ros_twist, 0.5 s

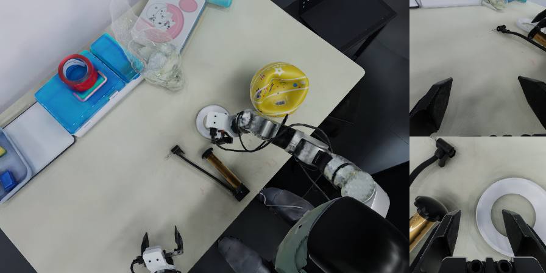R 388 -95 32, 47 38 -80, 61 -79 -2, 53. L 286 224 52, 73 -55 -40, -55 -82 14, 81. Camera 189 139 977, 21 -21 -95, -72 -70 -1

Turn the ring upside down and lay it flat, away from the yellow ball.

right_twist: {linear: {x: 0.001, y: 0.004, z: -0.048}, angular: {x: -0.01, y: 0.01, z: 0.00}}
right_gripper: {position: 0.052}
left_twist: {linear: {x: 0.000, y: 0.000, z: 0.000}, angular: {x: 0.00, y: 0.00, z: 0.00}}
left_gripper: {position: 0.081}
